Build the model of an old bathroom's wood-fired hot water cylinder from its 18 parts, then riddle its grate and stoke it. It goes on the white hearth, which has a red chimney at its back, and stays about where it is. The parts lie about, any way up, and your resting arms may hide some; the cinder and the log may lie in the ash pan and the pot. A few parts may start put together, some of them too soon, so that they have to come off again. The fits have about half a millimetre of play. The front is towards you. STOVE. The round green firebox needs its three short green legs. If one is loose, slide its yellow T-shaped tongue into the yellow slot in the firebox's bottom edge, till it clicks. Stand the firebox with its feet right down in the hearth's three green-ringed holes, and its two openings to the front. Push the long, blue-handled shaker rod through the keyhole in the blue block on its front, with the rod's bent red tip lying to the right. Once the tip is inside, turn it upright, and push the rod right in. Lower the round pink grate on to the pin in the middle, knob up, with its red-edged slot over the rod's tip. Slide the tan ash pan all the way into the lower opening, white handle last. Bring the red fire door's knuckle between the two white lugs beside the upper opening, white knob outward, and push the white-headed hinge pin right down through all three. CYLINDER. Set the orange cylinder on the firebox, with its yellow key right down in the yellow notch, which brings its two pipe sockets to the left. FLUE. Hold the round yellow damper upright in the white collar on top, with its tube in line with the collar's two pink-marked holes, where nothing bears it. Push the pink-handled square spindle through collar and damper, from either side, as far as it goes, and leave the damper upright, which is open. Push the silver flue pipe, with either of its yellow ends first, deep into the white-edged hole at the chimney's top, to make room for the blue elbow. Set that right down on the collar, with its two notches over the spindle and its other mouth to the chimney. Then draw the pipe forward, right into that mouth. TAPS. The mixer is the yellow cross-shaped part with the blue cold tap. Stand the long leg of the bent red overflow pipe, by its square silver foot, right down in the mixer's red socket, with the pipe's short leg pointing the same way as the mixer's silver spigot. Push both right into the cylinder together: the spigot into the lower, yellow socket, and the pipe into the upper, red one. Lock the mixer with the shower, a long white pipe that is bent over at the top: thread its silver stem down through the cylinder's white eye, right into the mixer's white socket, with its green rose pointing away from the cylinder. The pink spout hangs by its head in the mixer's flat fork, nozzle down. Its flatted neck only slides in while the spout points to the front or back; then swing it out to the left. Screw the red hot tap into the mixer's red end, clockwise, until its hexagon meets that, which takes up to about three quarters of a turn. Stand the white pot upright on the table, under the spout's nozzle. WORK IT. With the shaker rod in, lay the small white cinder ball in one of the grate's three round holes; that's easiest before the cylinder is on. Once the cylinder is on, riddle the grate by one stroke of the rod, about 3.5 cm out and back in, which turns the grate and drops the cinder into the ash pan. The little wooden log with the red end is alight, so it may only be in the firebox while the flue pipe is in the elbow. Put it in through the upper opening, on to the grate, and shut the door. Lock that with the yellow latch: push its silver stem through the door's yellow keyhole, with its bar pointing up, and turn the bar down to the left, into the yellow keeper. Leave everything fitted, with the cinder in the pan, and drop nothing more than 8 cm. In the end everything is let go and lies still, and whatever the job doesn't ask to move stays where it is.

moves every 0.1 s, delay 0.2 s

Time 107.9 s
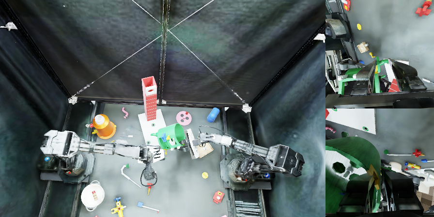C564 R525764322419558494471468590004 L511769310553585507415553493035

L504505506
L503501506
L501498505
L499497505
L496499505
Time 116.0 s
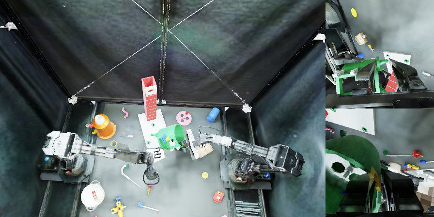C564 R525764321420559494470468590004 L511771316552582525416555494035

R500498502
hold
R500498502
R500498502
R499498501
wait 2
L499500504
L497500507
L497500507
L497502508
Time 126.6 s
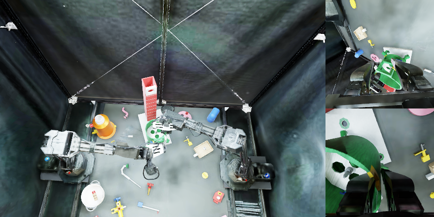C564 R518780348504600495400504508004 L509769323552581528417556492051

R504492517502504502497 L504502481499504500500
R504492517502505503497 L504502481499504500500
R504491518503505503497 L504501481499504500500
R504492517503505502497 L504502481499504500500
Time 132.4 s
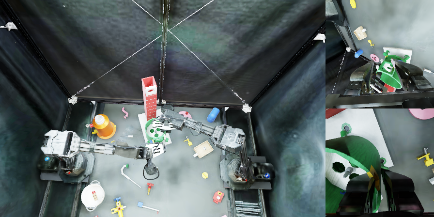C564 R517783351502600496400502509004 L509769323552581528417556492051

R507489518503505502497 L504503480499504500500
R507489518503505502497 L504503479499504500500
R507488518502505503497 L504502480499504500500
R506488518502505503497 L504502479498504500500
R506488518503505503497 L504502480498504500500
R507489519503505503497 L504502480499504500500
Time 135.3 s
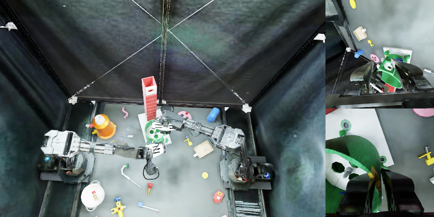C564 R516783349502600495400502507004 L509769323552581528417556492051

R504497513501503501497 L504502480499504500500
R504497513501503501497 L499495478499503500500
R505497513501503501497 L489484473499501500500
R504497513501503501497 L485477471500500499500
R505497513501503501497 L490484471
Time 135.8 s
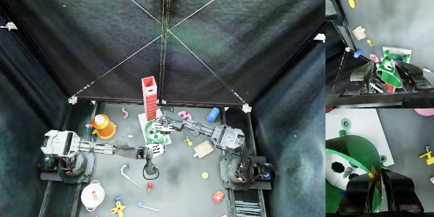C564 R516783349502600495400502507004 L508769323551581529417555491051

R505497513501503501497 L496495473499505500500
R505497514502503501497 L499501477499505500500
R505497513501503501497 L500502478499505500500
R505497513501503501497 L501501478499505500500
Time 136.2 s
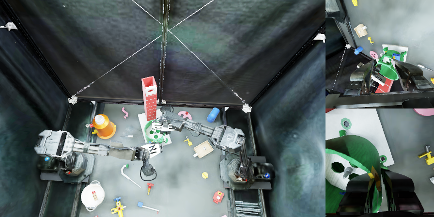C564 R516783349502600495400502507004 L505763321551581531418556489051

R504497513501504501497 L502501477499505500500
R505497513501503501497 L502501477499505500500
R505497513501503501497 L502501478499505500500
R505498513501503501497 L502501477499505500500
R505497514502503501497 L501502477499505500500
R505498514501504501497 L502501477499505500500
R505498513501503500497 L502501477499505500500
R504497513501503501497 L502501477499505500500
R504497514502504501497 L502501478499505500500
R504497513501503501497 L503501477499505500500
R505497513501503501497 L502501483499504500500
R505497513501504501497 L501501485499503500500
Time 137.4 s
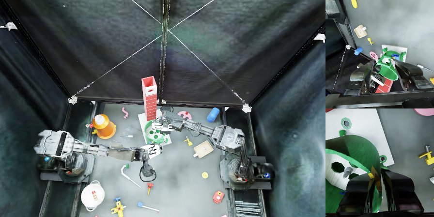C564 R516783349502600495400502507004 L504763320551581530417555490051

R504497514502504501497 L501501486499503500500
R505497513501504501497 L501501487500503500500
R505497513501503501497 L501501487500503500500
R505497514502503501497 L501501486499503500500
R505497514502504501497 L501501485499503500500
R505497513501504501497 L501501485499503500500
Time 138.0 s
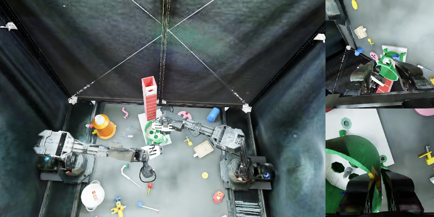C564 R516783348502600495400502507004 L504763319551581530417555490051

R505497513501503501497 L501501486499503500500
R505497513501503501497 L501501486499503500500
R505496514502504501497 L501500487500503500500
R505497513501504501497 L501501486500503500500
R505497513501503500497 L502501486499503500500
R505497514502504501497 L501501486499503500500
R505497513501504501497 L502501486499503500500
R505498513501503501497 L502501486499503500500
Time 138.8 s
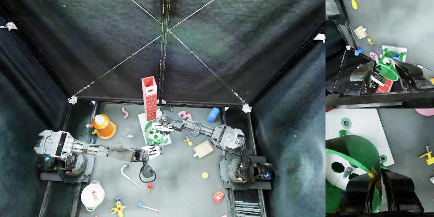C564 R516783348502600495400502507004 L504764319551581530417555490051

R505500513502504501497 L502500486500503500500
R505501511501503500497 L502501486500503500500
R505502510501503500497 L502501485499503500500
R504501509501504500497 L502501486499503499500
R504502507501504500497 L502500485499503499500
R503501505501503501497 L502501485499503500500
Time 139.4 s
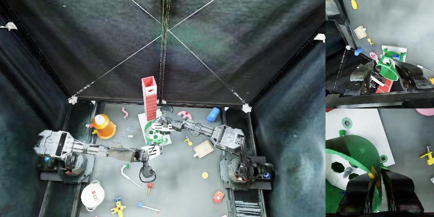C564 R516784348502600495400502507004 L504764319551581530417555490051

R503501505501503500497 L501501486499503500500
R504501507501504500497 L501501486500503500500
R505501507501504500497 L501501487500503500500
R504501507501503500497 L501501486499503500500
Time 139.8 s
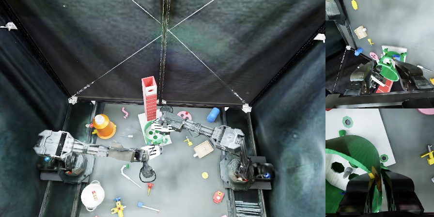C564 R515784348501600495400502507004 L504764319551581530417555490051

R504501507501503500497 L501501486499503500500
R505501508501503500497 L501500486499503500500
R505501508501503500497 L501501486499503500500
R505501507501503500497 L502500486500503499500
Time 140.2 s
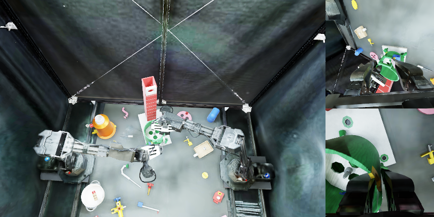C564 R515784348501600496400502507004 L504763319551581530417555490051

R504501508501503500497 L502501486500503500500
R505501508501503500497 L502500485499503500500
R505501508501503500497 L501501485499503500500
R505501508501503500497 L502500486499503499500
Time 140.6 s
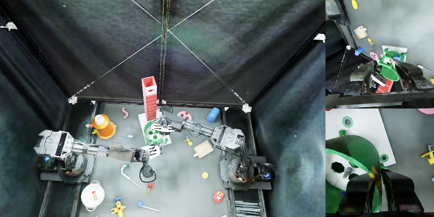C564 R515784348501600496400502507004 L504763319551581530417556490051

R505501508501503500497 L501500486499503500500
R505501508501503500497 L501501486499503500500
R505501508501503500497 L501501486499503500500
R505501508501503500497 L501501486500503500500
R505501508501503500497 L501501486500503500500
R505501507501503500497 L501501486499503500500
R505501507501503500497 L501501486499503500500
R505501507500503500497 L501501486499503500500
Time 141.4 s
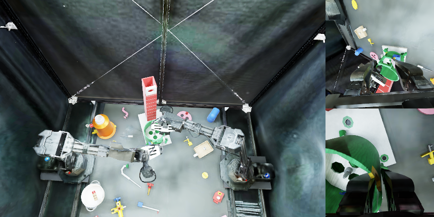C564 R515784348501600496400501507004 L504763319551581530417555490051

R505501507500503499497 L501501487499503500500
R505500506500503499497 L502501487499503500500
R505500507501503500497 L501501486499503500500
R504501507500503500497 L501501487
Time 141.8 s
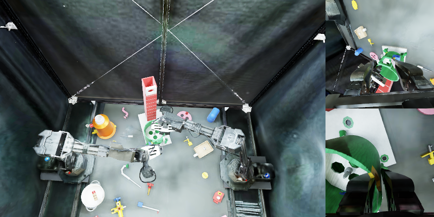C564 R515784348501600496400501507004 L504764319551581529417555490051

R504501507500503500497 L502500487500503500500
R505501507500503499497 L501500488500503500500
R505501507500503499497 L502500486500503500500
R504501506500503500497 L502501486500503500500
R504501507500503500497 L502501487499503499500
R505501507500503499497 L502500486499503499500
R505501507500503499497 L502500486499503500500
R505501507 L501501487
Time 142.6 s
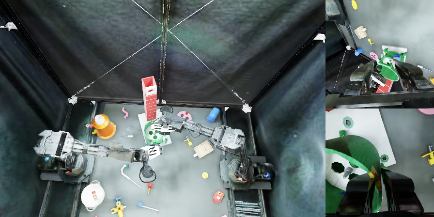C564 R515784348501600496400501507004 L505763319551581530417556490051

R505500507501503500497 L501501486499503500500
R505501507500503500497 L502500487499503500500
R505501507500503499497 L501500486499503500500
R505501507 L501501487
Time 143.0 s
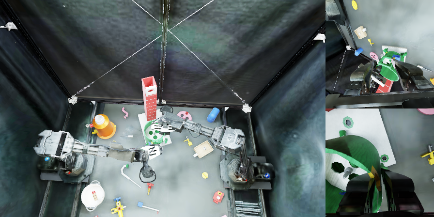C564 R515784348501600496400501507004 L504764319551581529417555490051

R505501507501503499497 L502500487500503499500
R504493512501503501497 L502500487500503499500
R504487515502503502497 L502500487
R506488519502504501497 L501501487
R508489524502504501497 L501501486
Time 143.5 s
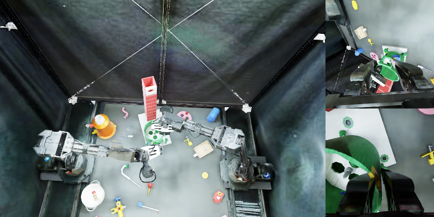C564 R515784348501600496400501507004 L505763319551581530417556491051

R509489527503505502497 L501501487
R510489530503506502497 L501501486
R509490528503506502497 L501501486499503500500
R507491524502505502497 L501501486
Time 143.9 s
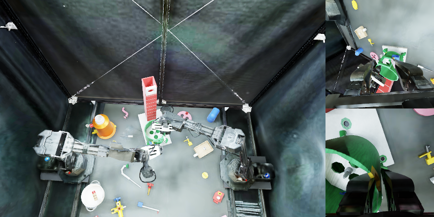C564 R516783349502600496400502507004 L505763319551581530417556491051

R507493520502504502497 L501501486
R508496518502504501497 L501501487
R508500518501504500497 L501501486
R509503518501504500497 L501501487
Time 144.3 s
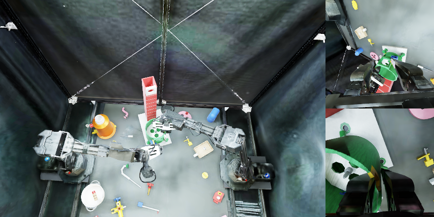C564 R517783350502600496400502508004 L505763319551581530417556491051

R509504517501504500497 L501501487
R508505517501504500497 L501501489
R509506517501504499497 L500501493
R509508516501504499497 L500500497
R509509516501504499497
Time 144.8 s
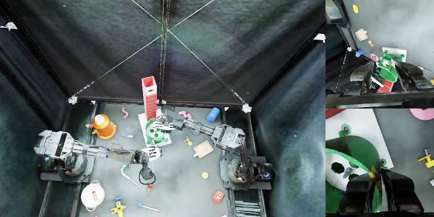C564 R517784351501600497400502508004 L505764316552581528417556492051

R508506516501504500497
R506503515501504500497
R507504514501504500497
R507504514501504500497
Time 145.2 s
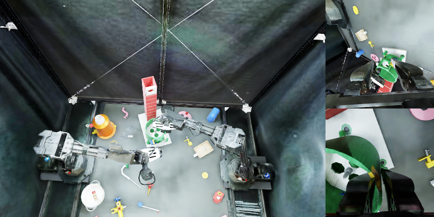C564 R517784351501600497400501508004 L505764316552581528417555492051

R507503515501504500497
R507503515501504500497
R507504515501504500497
R507504515501504500497
R507504514501504500497
R507504514501504499497
R507504515501504500497
R507504514501504499497
R507504515501504499497
R507503515501504500497
R507504514501504499497
R507504515501504499497
R506504514501504500497
R507504514501504499497
R507504514500504499497
R506499515501504500497
R505492516502505501497
R507493519501505500497
R509493520501506500497
R507493520502506500497
R507495521502506501497
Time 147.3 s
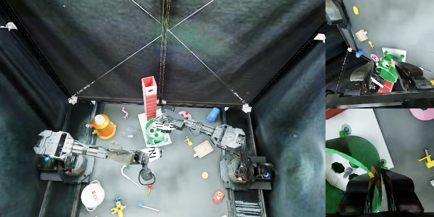C564 R517784351501600497400501508004 L505764316552581528417556492051

R508498519501505500497
R509502518501505499497
R510502518501505499497
R510503518501505499497
R509503518501505500497
R509505518501505500497
R509505517501505499497
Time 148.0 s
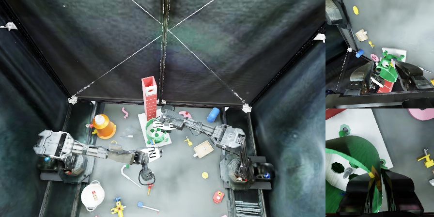C564 R517784351502600497400502509004 L505764316552581528417556492051

R510507516501505499497
R509507517501505499497
R508504516501504500497
R507502517501504500497
R507502516501504500497
R507503517501504500497
R507502516501504500497
R507503517501504500497
R507502516501504500497
R508503516501504500497
R508503516501504500497
R508503516501504500497
R508503516501504500497
R507502517501504500497
R507502517501504500497
R508503516501504500497
R508503516501504500497
R507502517501504500497
R507502517501504500497
R508503516501504500497
R507502516501504500497
R508503516501504500497
R508498518501505500497
R508492520502505501497
R509492521502505500497
R510492522502506499497
R509493522502505500497
R506494521502505501497
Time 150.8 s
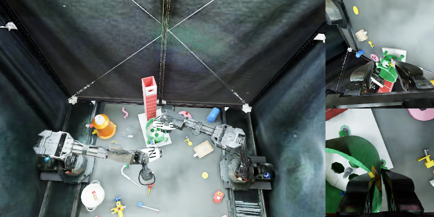C564 R517784352502600497400502509004 L505764316552581528417556492051

R506497518502505501497
R507500517501505500497
R508501517501504500497
R508500517501504500497
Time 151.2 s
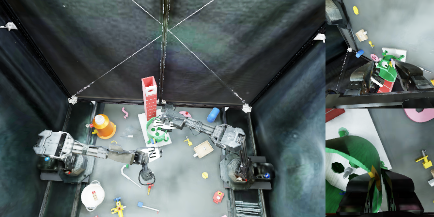C564 R518784352503600497401503510004 L505764316552581528417556492051

R509500517502504500497
R509501518502505500497
R509502517502504500497
R509503516501505500497
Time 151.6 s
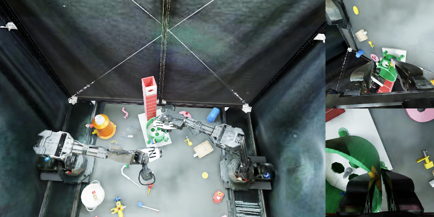C564 R518785352502600497401503510004 L505764316552581528417556492051

R509504516501505500497
R508500516501504500497
R506497516502504501497
R507498516502504501497
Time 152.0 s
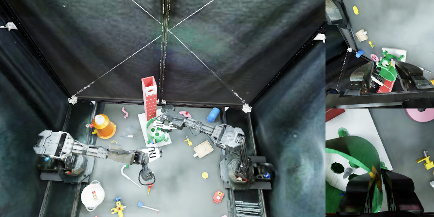C564 R518785352502600497401503510004 L505764316552581528417556492051

R506498516502504501497
R506498515501504501497
R507498515501504500497
R506498516502504501497
R507498516501504501497
R507498516502504501497
R506498516502504501497
R506498516501504501497
R507498515501504500497
R507498515501504500497
R507498515501504501497
R506498516502504501497
R506499514501503500497
R505500512
R504502509
R504502508501502500497
R504502509
R504502509
R504502509
R504502509
R504502509
R504502509
R504502509
R504502510
R504502509
R505502509
R504502510
R504502509
R504502509
R504502509
R504502509501502500518
R504502510501502500518
R504501509501502500513
R505500511
R505500510
R505500510
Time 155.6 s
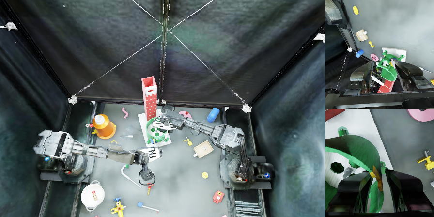C564 R518786352502600497401503510019 L505764316552581528417556492051

R505500510
R505500510
R505500510
R505500511
R505500510
R505500510
R505500510
R505500510
R505500510
R505500510
R505500511
R505500510
R505500510
R505500510
R505500509
R504500509
R504500510
R504487510 L496504491503507501492
R503473511501502501500 L491509482507515502492
R502460510502502501500 L488512476508519502495
R502450512502503503500 L488511475507519502500
R502457511502503503500 L491508483505513501500
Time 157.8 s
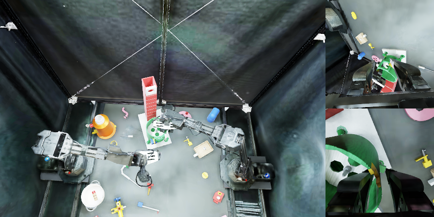C564 R518783352504600496401504510020 L503766313553580526416554504044

R506458516505506502514 L492508486505512501500
R511456520507510502514 L492508485505513501500
R512454523507512502508 L492509484505513502500
R521467530508514501500 L491509483505513502500
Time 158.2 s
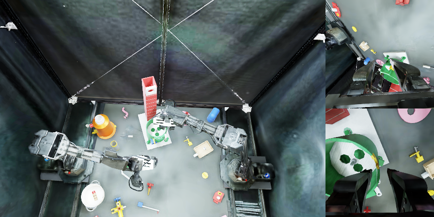C564 R519772352505600498401505512029 L500769306557579522418552523044

R530481537509516500500 L491510483506514502500
R532488539509515500500 L491509483505513501500
R533499538508514500500 L491510484505513502500
R532507537508513500500 L491510484505513502500
